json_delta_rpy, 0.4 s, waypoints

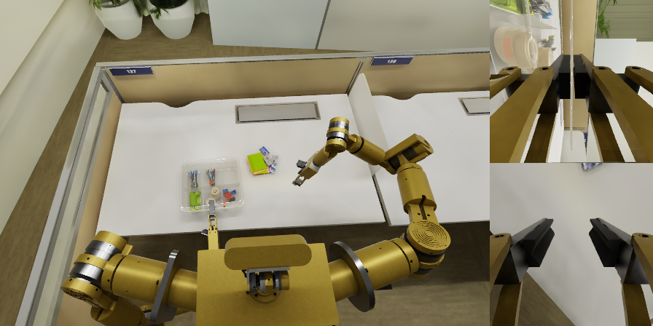R 404 -219 160, 15 14 -98, 82 -57 4, 43. L 324 178 96, 100 6 -3, 3 0 100, 3. Camera -86 43 1266, 46 -2 -89, -5 -100 -1

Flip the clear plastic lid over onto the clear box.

{"right": {"position": {"x": 0.2, "y": -0.1, "z": 0.2}, "rotation": {"roll": -0.1, "pitch": 0.0, "yaw": -0.1}, "grip": 0.49}, "left": {"position": {"x": 0.1, "y": -3.1, "z": -8.7}, "rotation": {"roll": -0.6, "pitch": 3.2, "yaw": 0.1}, "grip": 0.20}}
